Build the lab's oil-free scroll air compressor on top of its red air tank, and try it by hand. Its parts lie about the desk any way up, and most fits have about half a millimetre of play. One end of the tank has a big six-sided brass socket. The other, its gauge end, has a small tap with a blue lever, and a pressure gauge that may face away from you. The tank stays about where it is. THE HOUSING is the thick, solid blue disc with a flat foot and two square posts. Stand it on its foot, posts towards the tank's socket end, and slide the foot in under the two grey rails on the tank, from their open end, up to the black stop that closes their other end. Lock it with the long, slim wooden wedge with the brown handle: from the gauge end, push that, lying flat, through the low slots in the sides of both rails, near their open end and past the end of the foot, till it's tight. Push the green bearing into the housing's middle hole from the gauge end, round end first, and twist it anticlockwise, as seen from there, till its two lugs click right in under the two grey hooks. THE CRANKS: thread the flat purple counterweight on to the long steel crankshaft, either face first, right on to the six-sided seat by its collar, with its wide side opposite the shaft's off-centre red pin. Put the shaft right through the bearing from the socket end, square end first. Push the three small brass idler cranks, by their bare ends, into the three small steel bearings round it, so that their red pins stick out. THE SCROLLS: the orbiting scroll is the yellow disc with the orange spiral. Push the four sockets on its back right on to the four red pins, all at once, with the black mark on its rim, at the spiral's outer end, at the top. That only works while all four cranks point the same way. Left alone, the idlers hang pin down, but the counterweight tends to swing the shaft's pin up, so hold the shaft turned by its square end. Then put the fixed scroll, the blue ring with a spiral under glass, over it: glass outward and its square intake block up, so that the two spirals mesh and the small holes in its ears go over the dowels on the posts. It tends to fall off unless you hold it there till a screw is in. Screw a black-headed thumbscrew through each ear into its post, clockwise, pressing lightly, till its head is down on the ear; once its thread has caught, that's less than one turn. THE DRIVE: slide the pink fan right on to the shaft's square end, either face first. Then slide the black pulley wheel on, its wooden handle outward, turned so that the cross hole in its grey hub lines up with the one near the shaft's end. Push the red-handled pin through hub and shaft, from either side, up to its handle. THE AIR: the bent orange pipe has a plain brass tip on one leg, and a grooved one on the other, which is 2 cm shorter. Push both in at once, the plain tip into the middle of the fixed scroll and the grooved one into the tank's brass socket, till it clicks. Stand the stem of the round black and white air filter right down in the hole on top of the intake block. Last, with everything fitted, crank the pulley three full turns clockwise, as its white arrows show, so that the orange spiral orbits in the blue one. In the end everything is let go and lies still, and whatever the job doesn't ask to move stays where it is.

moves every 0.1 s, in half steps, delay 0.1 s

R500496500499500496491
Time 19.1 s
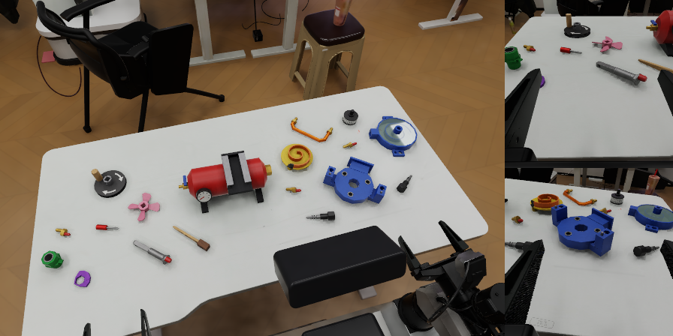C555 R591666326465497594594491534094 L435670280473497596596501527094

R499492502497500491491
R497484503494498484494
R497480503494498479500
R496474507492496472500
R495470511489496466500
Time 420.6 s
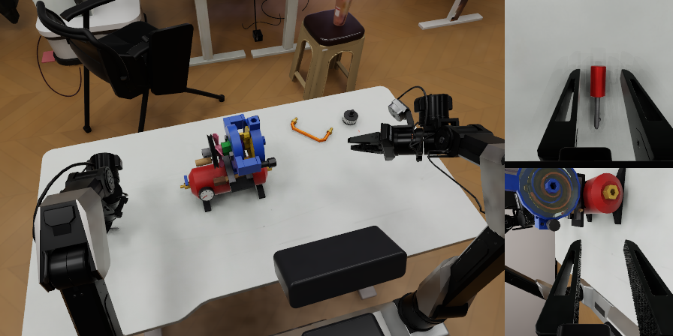C555 R557655376411538525543589517034 L399697339448586503505499600031

L494512498
L498506499
hold
hold
hold
L501502498500502500469
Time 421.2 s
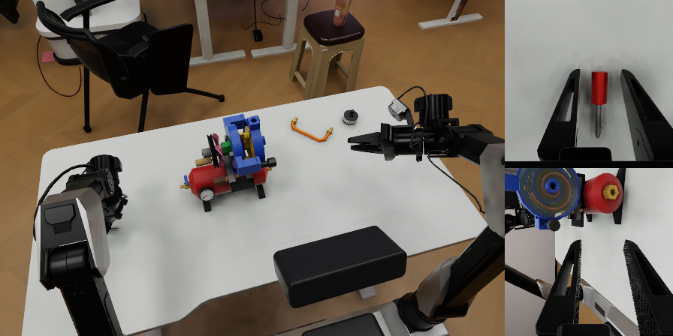C555 R557655376411538525543589517034 L398698339448586503505499600031

L501502498500500500469
L500500500500500500482
L500500500500500500489
L500500500500500500489
L500500500500500500489
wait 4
R499502504496502501495 L500488500
R500502506492504500495 L500474500
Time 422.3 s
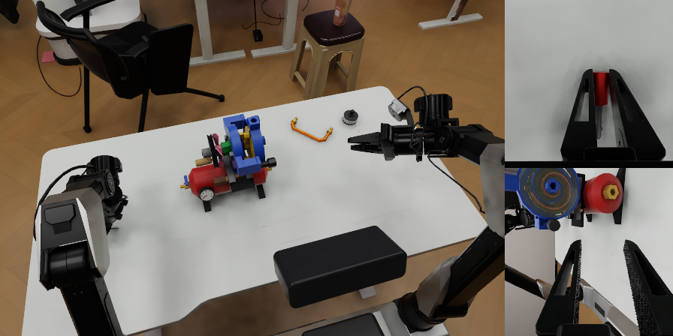C555 R557655376411538525543589517033 L398699339448586503505500600012

R498506514485508500500 L505464510505502497490
R498508520480512498500 L509458519510502495490
R496514526474516496500 L518466539517504491490
R495514530470516497500 L524478553522506488490
R493514529469518499500 L531488565525510485490
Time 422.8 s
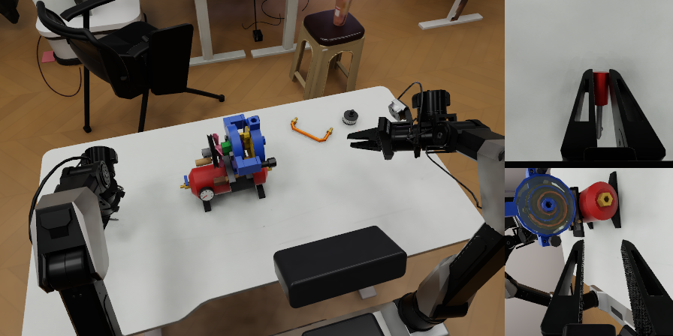C555 R557656380414543528544590497029 L400692343453588509507493600012

R495516532469520499500 L535492571528510481490
R493516529470518497500 L537494573528512481490
R493516529470518497500 L537496572526512483490
R493518529469520499500 L540494570526514483490
R494518527471522500500 L542492569528514483490
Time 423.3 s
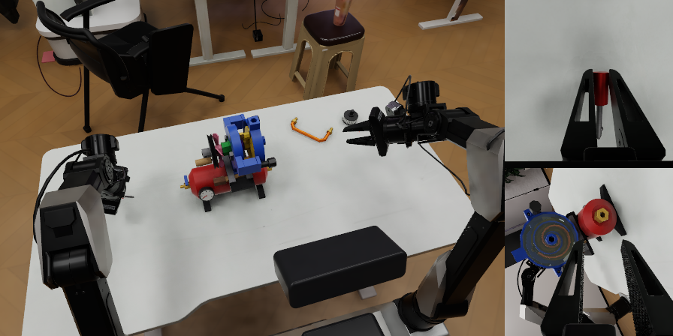C555 R557660387420552529542584464029 L409690360469589534512469594012

R494518527471522498500 L543486565528516483490
R492518527471522498500 L546484564526516483490
R492518527471522498500 L545484559526518483490
R493520525471522498500 L545482559526518483490
R495520525471524498500 L546478555525518485490
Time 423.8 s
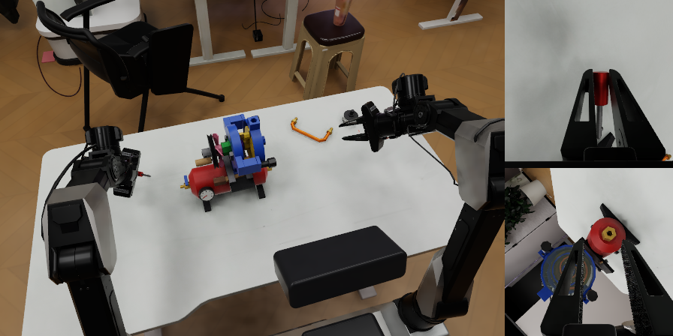C555 R556664394427561531531570436029 L419686375490582557518445582012

R495520525473524498500 L549478552525520487490
R493520523473524498500 L550474548525520487490
R493520523473524498500 L549472546525520487490
R491520522475526499500 L551470540525522487490
R493520523475526499500 L551468538525522487490
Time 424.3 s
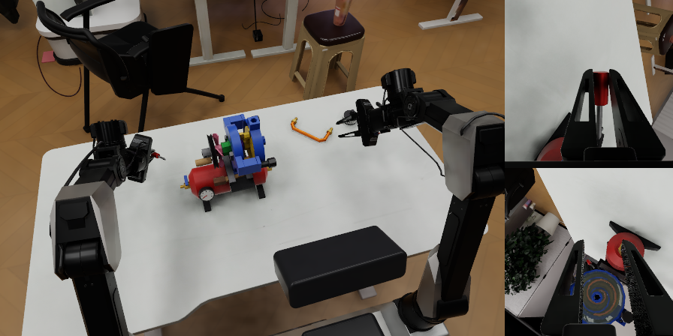C555 R556669400435569531514552415029 L431680387510567573522427564012

R492522521475526499500 L551466532522524488490
R494522521477528499500 L552468528522524488490
R492524519477528499500 L551466526524524490490
R492524519478528498500 L553466520524524490490
R492524521478528498500 L552466513524526490490
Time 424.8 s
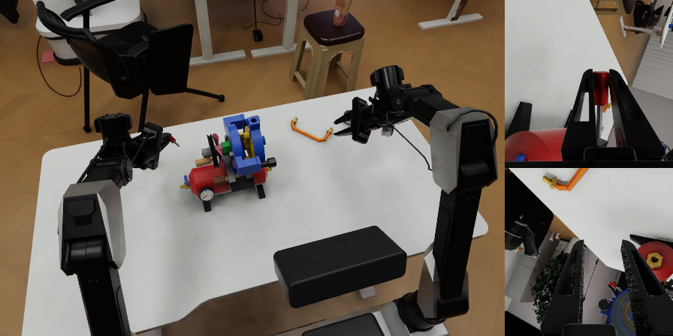C555 R556674405445577532488530406029 L444670395535547581524412540012

R492524519479528500500 L552466509523526492490
R492524519479530500500 L551470505521526492490
R492526519480530498500 L552470501521526492490
R489528517482530499500 L552472495521526494490
R489528516484528499500 L547474489520524496490
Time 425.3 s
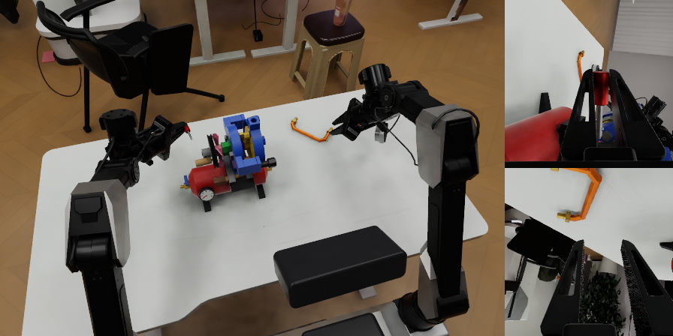C555 R555679410453582532464515408029 L455662396554530579524405519012

R491520510490518499500 L532484491511514497490
R491518510492514500500 L525488487509510498490
R491520510492514500500 L524488482509512498490
R491522510492512498500 L524486482509512498490
R493516504494506498500 L515490490506506500490
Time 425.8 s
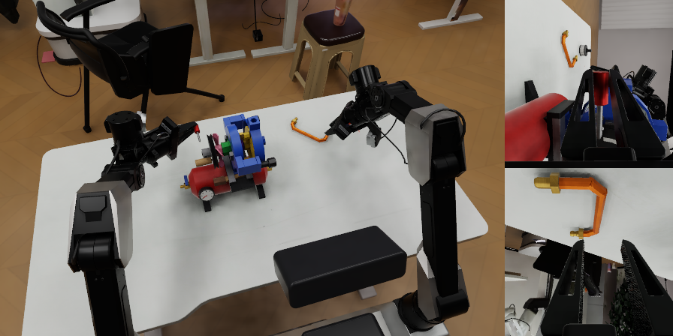C555 R554684412458585532449507415029 L462659393564521574523403507012

R491512503 L509494490
R491512503 L508496488
R491516503 L508496488
R490518505 L508496488
R490518505 L508496488
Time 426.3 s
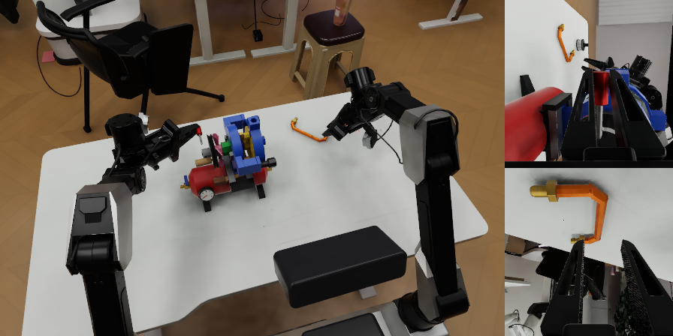C555 R552686414459586531447506415029 L464658390565519573523403505012

R491518503 L508496488
R493512502 L504496493
R496506501 L503496497
R496504501 L502498499
R496504499 L502498499
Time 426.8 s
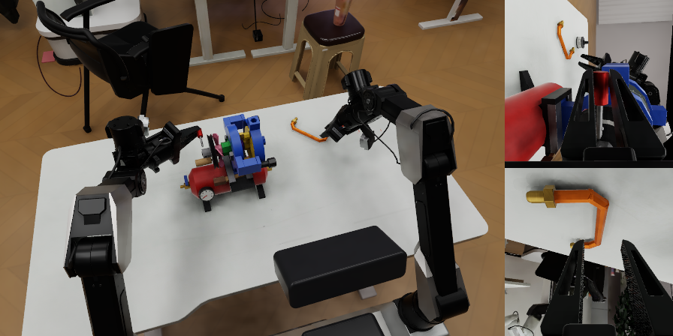C555 R551689414459586531447506415029 L464658389566519573523403505012

R496504499 L502496499
L502496499
L502496499
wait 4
L500500500501490498490
L498500499501478496490
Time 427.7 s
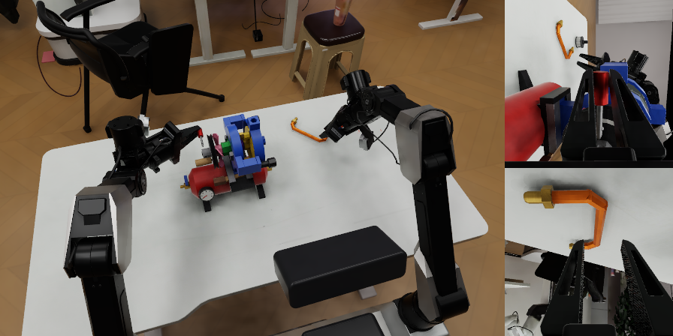C555 R551689414459586531447506415029 L464657389565519574523403505012

L502500494502474494490
L502500492503474497490
L502502492503474497490
L502500492502476494490
L502500492502476494490
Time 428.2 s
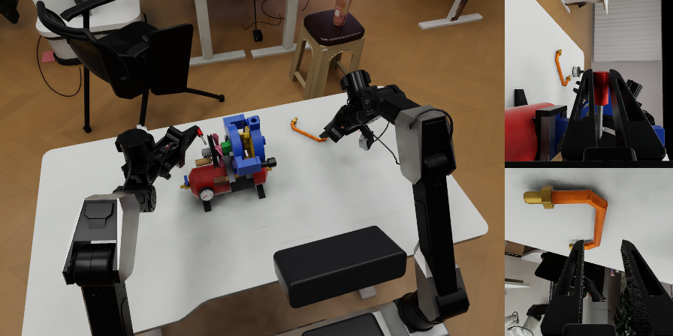C555 R551689414459586531447506415029 L463657388544515589518402507012

L502500494503474497490
L505500491501486498490
L510502486
L509500492
L507500496
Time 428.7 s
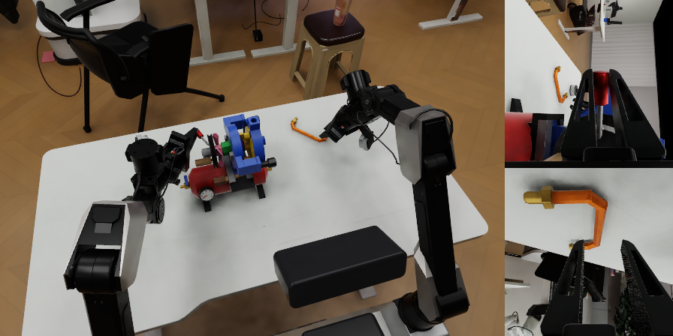C555 R551689414459586531447506415029 L463657387533514593516402509012

L507500498
L507500498
L506500500
L504500499
L504500499
L504500499
L504500499
L504500499
L504500499
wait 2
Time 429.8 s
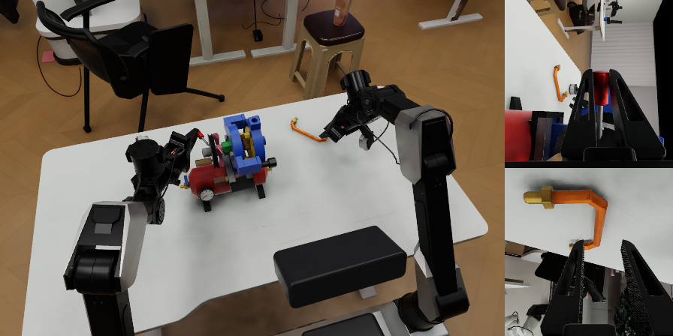C555 R551689414459586531447506415029 L463657387533514593516402509012

hold
L502500499501500498490
L503500497
L504502495
L504502493
L505498489
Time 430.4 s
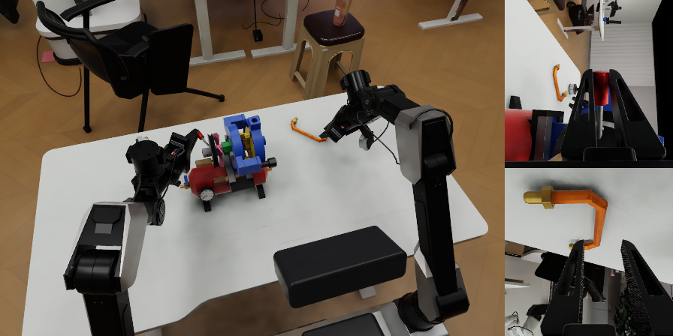C555 R551689414459586531447506415029 L464658386533514593515402509012

L506496485
L506496485
L506498485
L506498485
L509496484
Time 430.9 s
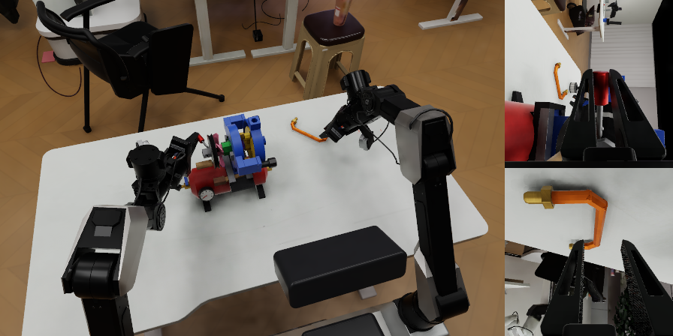C555 R551689414459586531447506415029 L464658383532514594515402509012

L510490482
L509486484
L506484485507502498490
L506484485507502498490
L508484486
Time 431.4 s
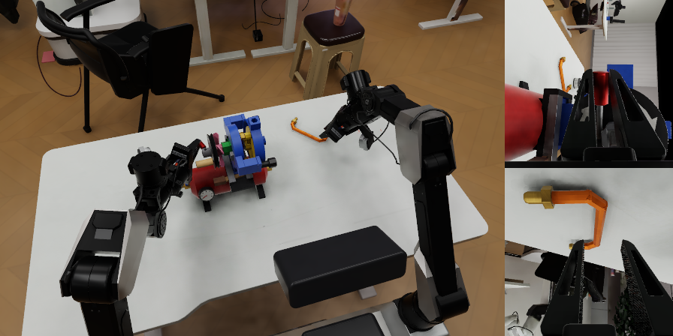C555 R551689414459586531447506415029 L465660380533515593515402511012

L506482487
L505482491
L504484493
L504484493
L504484493
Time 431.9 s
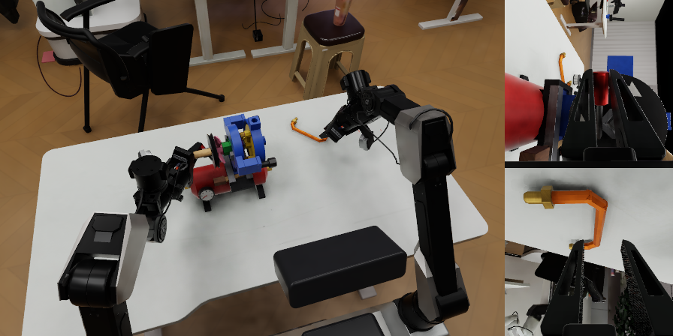C555 R551689414459586531447506415029 L466660378534515593515402511012

L504482495
L504482495
L504482495
L504482493
L504482495
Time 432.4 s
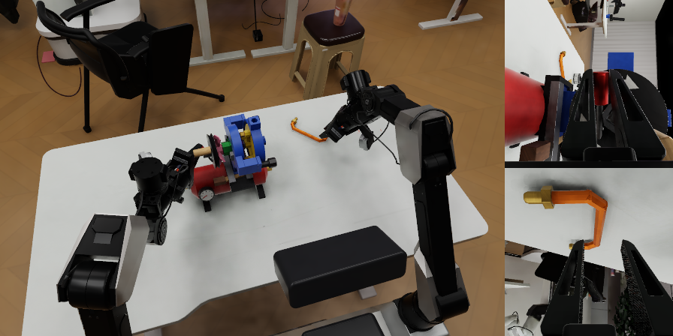C555 R551689414459586531447506415029 L466660376534515593515402511012

L503482497
L502482499
L502482499
L502482499
L502482499
L502482499
L501484498
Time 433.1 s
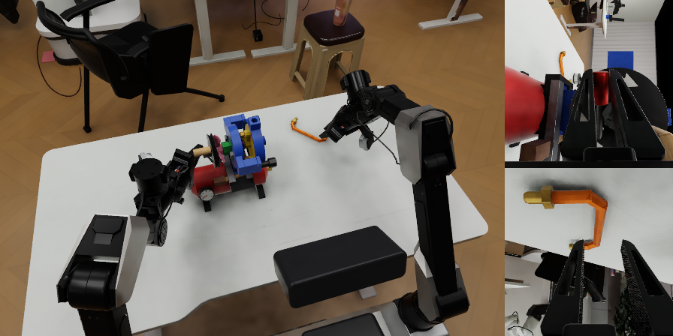C555 R551689414459586531447506415029 L466660376533515593515402511012

L501490498502500499520
L500498500500500500520
L498502501499500502515
L493510504
L491514503
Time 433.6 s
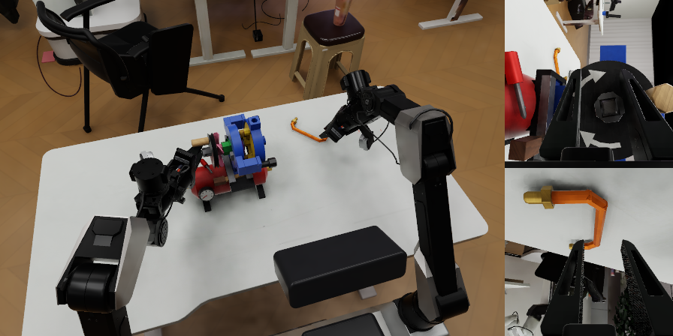C555 R551689414459586531447506415029 L468658376535513593514401509030

L491514503
L491514503
L489514503
L491514503
L491512503
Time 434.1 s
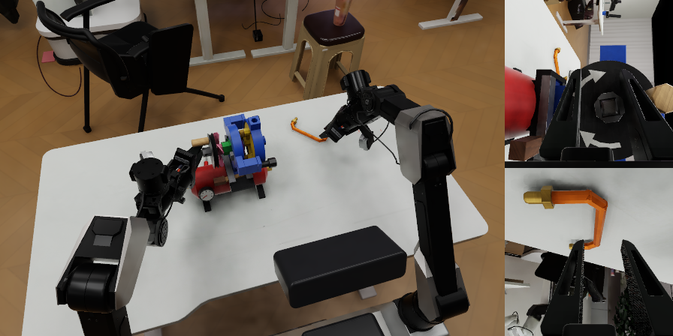C555 R551689414459586531447506415029 L468658376535513593514401509030

L491510503
L491508503
L493504502
L496502501
hold
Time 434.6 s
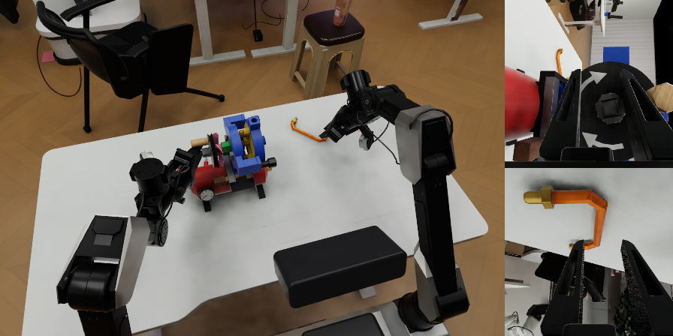C555 R551689414459586531447506415029 L468659376535514593515402509030

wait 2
L495498488
L490496476
L480492454
L475488438
L457502475497496512500
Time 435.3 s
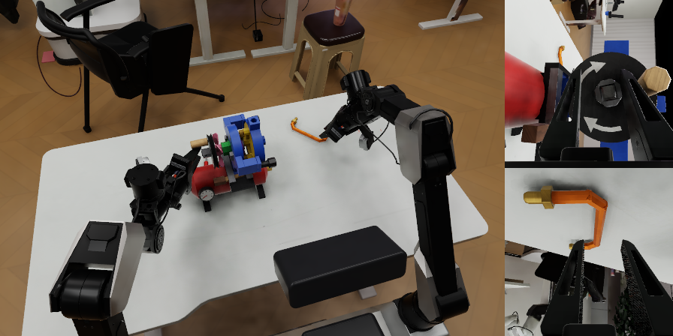C555 R551689414459586531447506415029 L465658369535515593515402510030

L445516517493492523500
L454518530493492517500
L463522539493496517500
L466528550491498524500
L466526550490498520500
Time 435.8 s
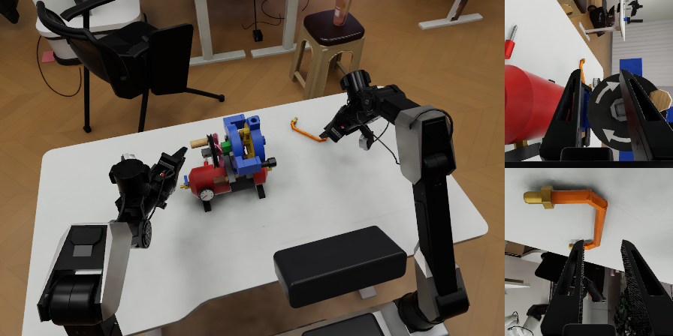C555 R551689414459586531447506415029 L455662375528525593534407515030

L470528552489500522500
L468532557488504528500
L477524543490502518500
L480524540490504518500
L482532540486510527500
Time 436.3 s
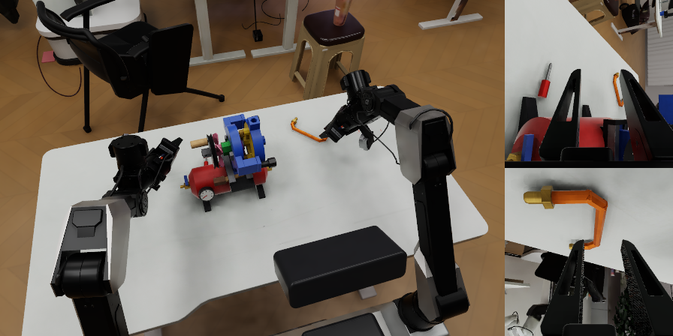C555 R551689414459586531447506415029 L450669386525538589552417521030

L482534545485514529500
L484536539484514526500
L493534531486518527500
L499530525486520525500
L508528517487522523500
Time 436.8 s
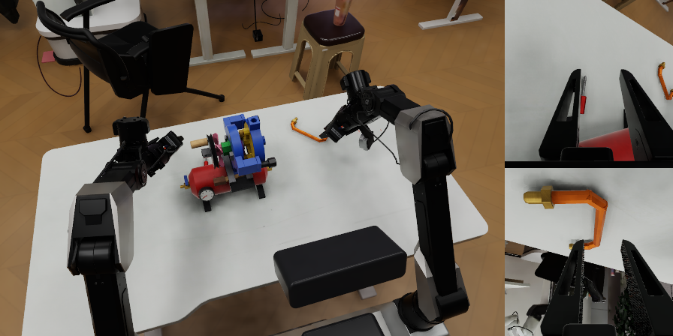C555 R551689414459586531447506415029 L447676393526554580572434521030

L513528512487524523500
L519526506489526522500
L529526502490528520500
L537528496490528518500
L539528495492530519500
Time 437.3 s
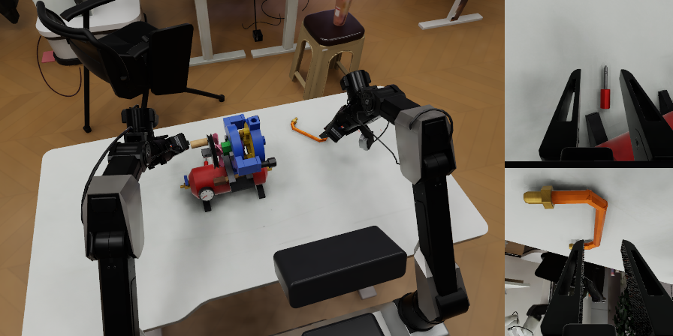C555 R551689414459586531447506415029 L451683395530567567588454506030

L537534503495520511500
L531534509497508503500
L524536509
L519530506498502501500
L513518504
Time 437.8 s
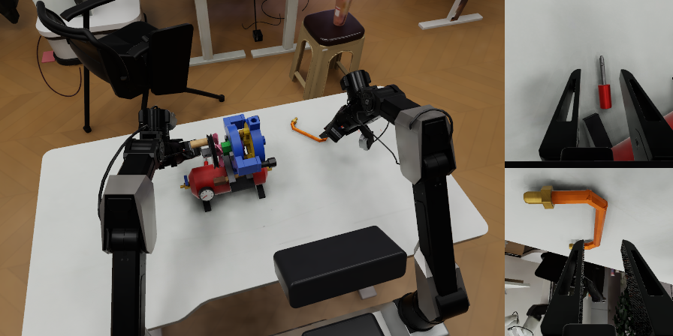C555 R551689414459586531447506415029 L457689395533571562591459498030

L511514505
L508512507
L511516505
L511518505
L511516505
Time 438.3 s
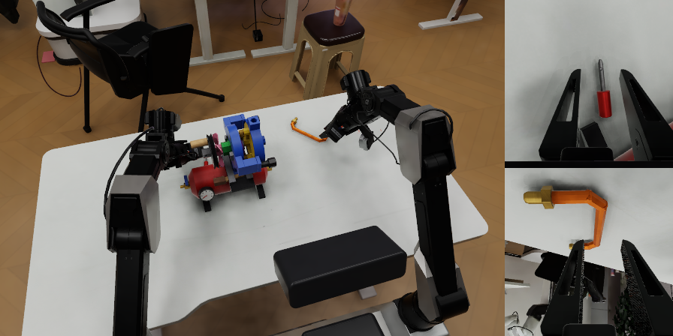C555 R551689414459586531447506415029 L459692397533571562591459498030

L510516503
L506510502
L504504501
hold
hold
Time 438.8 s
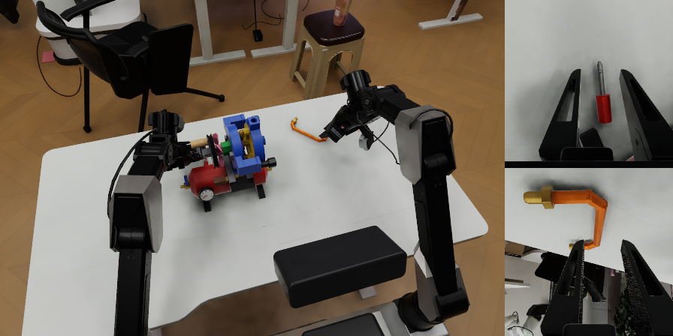C555 R551689414459586531447506415029 L461694397533571562591459498030

L501504498
L501504498
hold
hold
hold
L504504501500502500482
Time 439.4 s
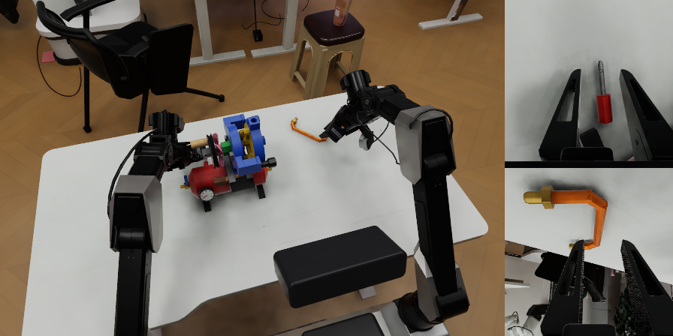C555 R551689414459586531447506415029 L461695397533571562591459498030

L508510502499502502482
L510514503498502501489
L511514505
L508514509
L503510505
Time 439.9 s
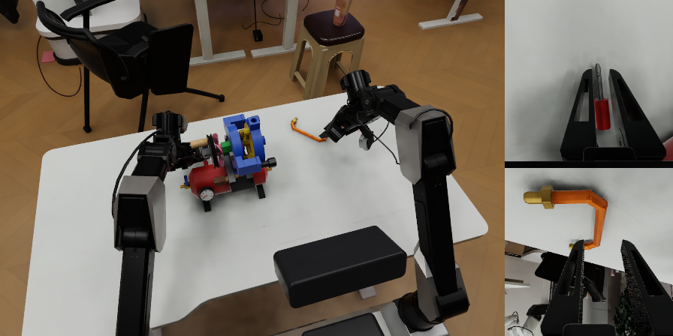C555 R551689414459586531447506415029 L462696398534571561591459497012

L501508504
L501506504
L503508505
L503510503
L502506501
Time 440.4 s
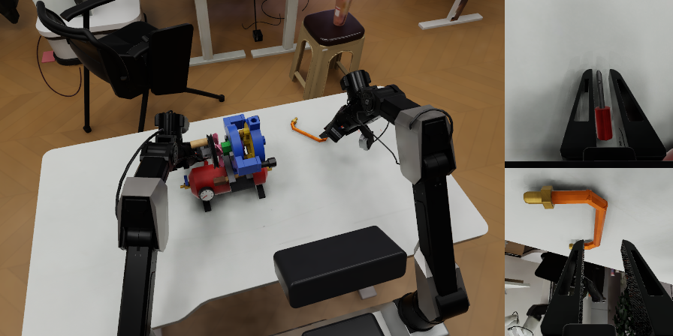C555 R551689414459586531447506415029 L463698400534571561591459497012

L500504500
hold
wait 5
L499502502
L499504502
L500504500
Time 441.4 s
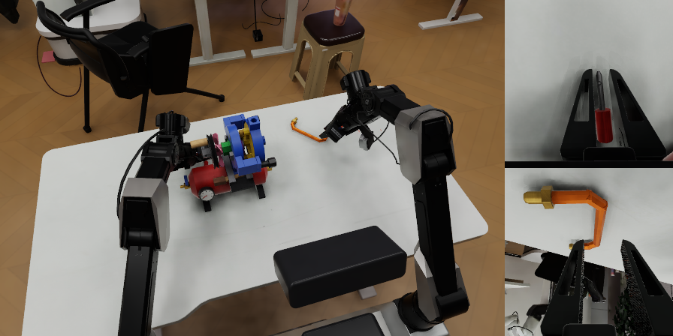C555 R551689414459586531447506415029 L463698400534572561591459497012

L500504500
hold
hold
L500504500
L500504500
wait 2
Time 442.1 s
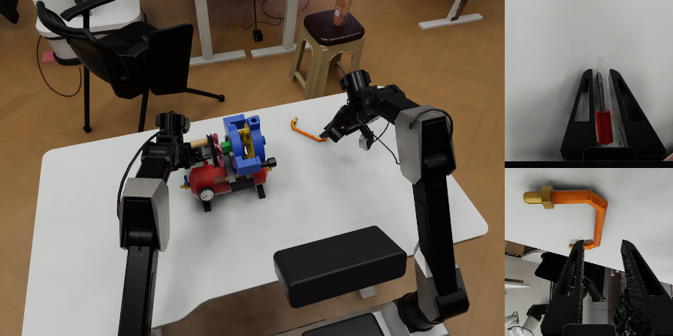C555 R551689414459586531447506415029 L463698400534571562591459497012

hold
hold
L500502500500500500488
L500502500500500500488
hold
